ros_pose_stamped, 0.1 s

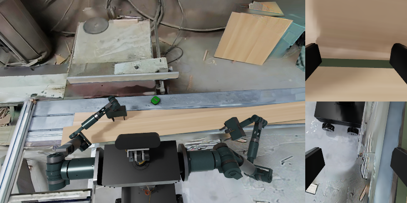R 246 -620 26, -9 42 -90, 99 17 -2, 79. L 427 199 31, -12 -1 -99, 9 -100 0, 80. Camera -120 -41 1328, 47 -3 -88, -6 -100 0
right_pose: {position: {x: 0.2460, y: -0.6200, z: 0.0256}, orientation: {x: -0.631, y: -0.744, z: -0.134, w: 0.174}}
right_gripper: {position: 0.0794}
left_pose: {position: {x: 0.4273, y: 0.1991, z: 0.0308}, orientation: {x: 0.997, y: 0.045, z: -0.059, w: 0.002}}
left_gripper: {position: 0.0800}

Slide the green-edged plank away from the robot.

right_pose: {position: {x: 0.2485, y: -0.6201, z: 0.0267}, orientation: {x: -0.633, y: -0.743, z: -0.136, w: 0.169}}
right_gripper: {position: 0.0800}
left_pose: {position: {x: 0.4148, y: 0.1984, z: 0.0299}, orientation: {x: 0.997, y: 0.054, z: -0.061, w: 0.003}}
